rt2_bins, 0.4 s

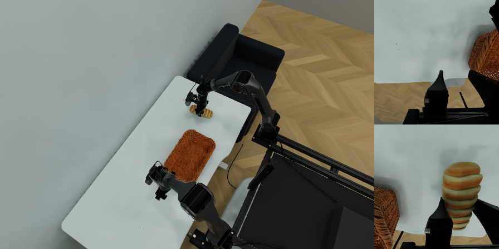R 394 -297 70, -3 0 -100, 13 -99 -1, 55. L 298 234 142, -6 -2 -100, -1 -100 2, 61. Camera 70 439 1280, 25 -43 -86, -86 -50 0

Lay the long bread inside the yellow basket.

0 128 128 128 128 128 128 117 128 128 128 130 127 128 97
